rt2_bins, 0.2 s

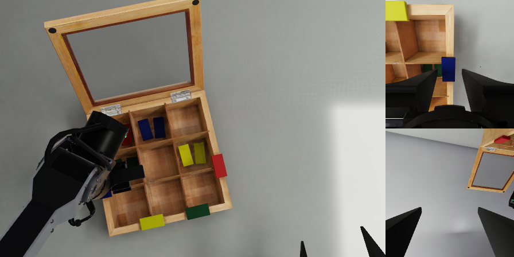R 234 -236 223, 98 22 -5, -22 97 -12, 88. L 332 129 86, 1 0 -100, -20 98 0, 41. Camera 297 -3 869, 17 -4 -98, -2 -100 4

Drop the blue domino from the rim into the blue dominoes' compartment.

0 128 128 128 128 128 128 0 128 128 128 128 127 128 145
